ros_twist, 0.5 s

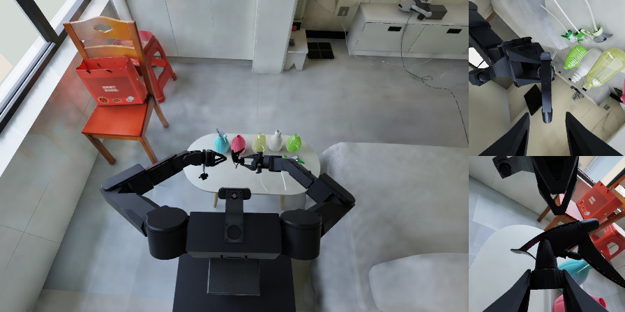R 412 -37 217, 22 94 -26, 83 -4 55, 30. L 409 58 256, 17 -95 -28, 64 32 -70, 36. Camera -168 -9 1261, 50 1 -86, 1 -100 -1

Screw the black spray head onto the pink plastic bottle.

right_twist: {linear: {x: 0.000, y: 0.000, z: 0.000}, angular: {x: 0.00, y: 0.00, z: 0.00}}
right_gripper: {position: 0.015}
left_twist: {linear: {x: 0.017, y: -0.080, z: -0.017}, angular: {x: -0.02, y: -0.01, z: 0.00}}
left_gripper: {position: 0.036}
